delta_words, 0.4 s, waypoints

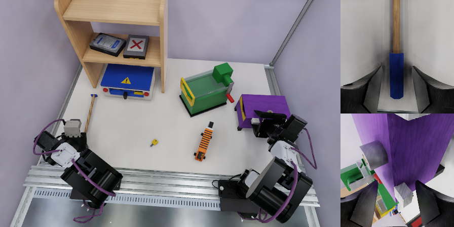R 398 767 449, 4 54 84, -5 84 -54, 61. L -392 869 350, -1 74 67, 100 1 1, 45. Camera 888, 2 85 52, 100 -2 0

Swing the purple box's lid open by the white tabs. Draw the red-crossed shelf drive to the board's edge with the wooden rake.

R right 2 up 54 away 3 tipright 1 close 1 L left 1 down 1 away 1 tipaway 0 close 45
